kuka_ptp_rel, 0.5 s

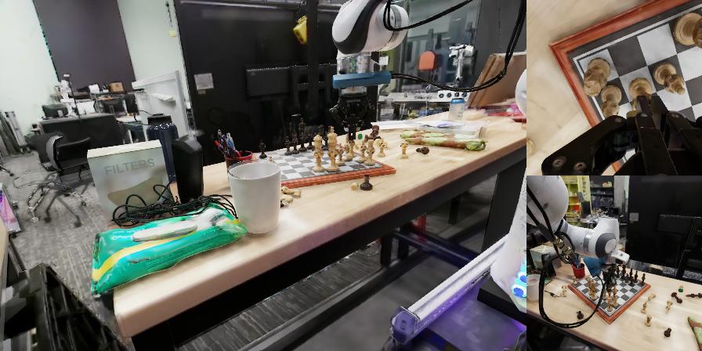R joints -7 -12 2 -142 -1 131 38, 451 -45 107, -2 -1 -100, 69 72 -2, 9. Camera -73 577 266, 82 -48 -32, -53 -85 -8

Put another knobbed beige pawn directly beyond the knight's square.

PTP_REL {A1 -0.01, A2 1.44, A3 0.01, A4 -0.84, A5 -0.07, A6 2.28, A7 0.08}
GRIP(0.5)
